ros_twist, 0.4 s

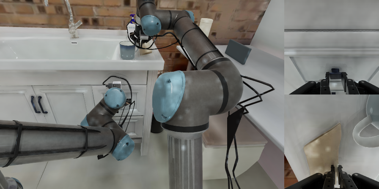R 789 -95 626, 54 0 -84, 0 100 0, 9. L 560 34 373, 74 0 -67, 0 -100 0, 29. Camera -102 -5 897, 81 -11 -58, -10 -99 5

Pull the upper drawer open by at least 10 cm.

right_twist: {linear: {x: -0.074, y: -0.009, z: 0.154}, angular: {x: 0.00, y: -0.19, z: 0.06}}
right_gripper: {position: 0.000}
left_twist: {linear: {x: 0.000, y: 0.000, z: 0.000}, angular: {x: 0.00, y: 0.00, z: 0.00}}
left_gripper: {position: 0.012}
